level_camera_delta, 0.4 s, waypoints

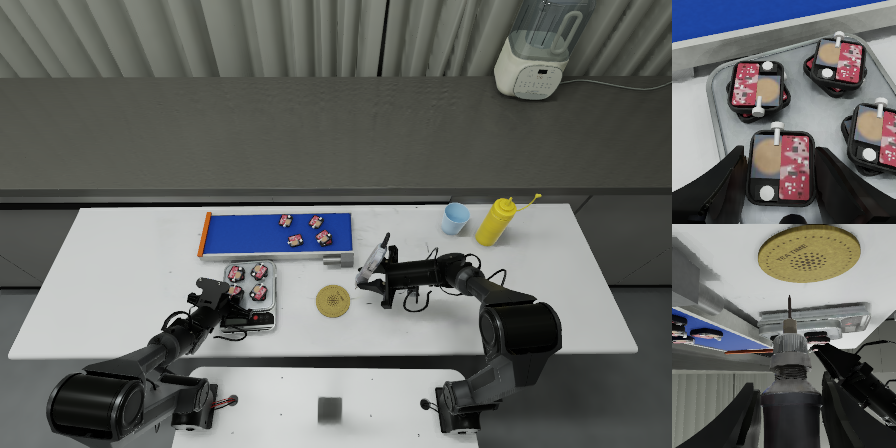R 65 805 396, -84 51 16, -19 -1 -98, 33. L -272 870 382, 16 68 72, 96 5 -26, 36. Camera 933, 0 82 57, 100 0 0

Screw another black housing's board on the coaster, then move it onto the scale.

R500500500500500500475 L500507502497500500491
